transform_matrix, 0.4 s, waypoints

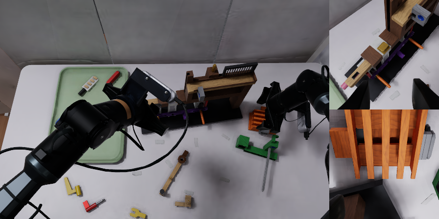R 397 -305 84, 4 26 -97, -98 19 0, 87. L 335 42 311, 53 -40 -74, -63 -77 -3, 38. Camera 67 12 864, 41 -1 -91, -1 -100 0
right matrix: -0.180 -0.983 0.044 0.397 -0.948 0.186 0.258 -0.305 -0.262 0.004 -0.965 0.084; gripper: 0.087
left matrix: 0.563 -0.634 0.531 0.335 -0.489 -0.773 -0.405 0.042 0.667 -0.032 -0.745 0.311; gripper: 0.038

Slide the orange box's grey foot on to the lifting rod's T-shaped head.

right matrix: -0.191 -0.981 0.042 0.403 -0.948 0.195 0.252 -0.302 -0.255 0.009 -0.967 0.019; gripper: 0.088
left matrix: 0.566 -0.632 0.530 0.333 -0.488 -0.774 -0.403 0.044 0.665 -0.030 -0.746 0.313
